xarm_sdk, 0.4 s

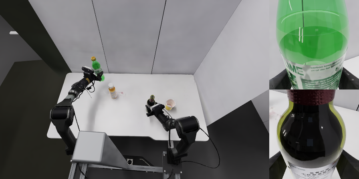R 332 -156 102, 80 48 -36, 51 -86 0, 61. L 542 245 222, 86 -39 -33, -40 -92 2, 60. Camera -103 -50 1068, 50 1 -86, 3 -100 0
right.set_servo_cartesian([332.4, -156.3, 101.9, -179.9, -69.1, 30.6])
right.set_gripper_position(521)
left.set_servo_cartesian([541.8, 245.2, 221.6, 176.9, -71.0, -20.8])
left.set_gripper_position(517)

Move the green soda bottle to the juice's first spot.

right.set_servo_cartesian([332.3, -156.2, 101.9, -179.9, -69.1, 30.7])
right.set_gripper_position(167)
left.set_servo_cartesian([507.1, 240.8, 191.5, 179.2, -75.1, -34.6])
left.set_gripper_position(430)
